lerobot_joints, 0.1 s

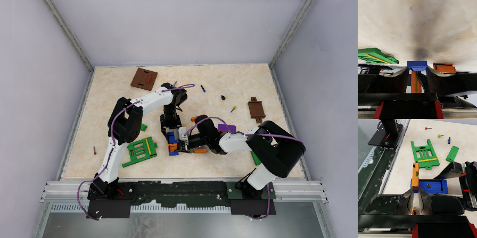R joints 43 94 30 30 -49 -29, 174 20 62, -12 93 -35, 99 14 1, 10. L joints -39 134 107 -79 10 -45, 246 40 38, -34 2 -94, 14 -99 -7, 46. Camera -108 -19 862, 48 3 -88, 0 -100 -3
{"right_j1.pos": 43.4, "right_j2.pos": 93.7, "right_j3.pos": 30.2, "right_j4.pos": 29.9, "right_j5.pos": -48.8, "right_j6.pos": -28.8, "right_grip.pos": 11, "left_j1.pos": -38.7, "left_j2.pos": 133.6, "left_j3.pos": 106.6, "left_j4.pos": -79.3, "left_j5.pos": 10.0, "left_j6.pos": -45.4, "left_grip.pos": 52}

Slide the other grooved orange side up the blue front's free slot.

{"right_j1.pos": 46.5, "right_j2.pos": 95.3, "right_j3.pos": 32.1, "right_j4.pos": 31.1, "right_j5.pos": -48.0, "right_j6.pos": -26.1, "right_grip.pos": 0, "left_j1.pos": -39.3, "left_j2.pos": 134.0, "left_j3.pos": 107.5, "left_j4.pos": -77.8, "left_j5.pos": 14.2, "left_j6.pos": -47.6, "left_grip.pos": 39}
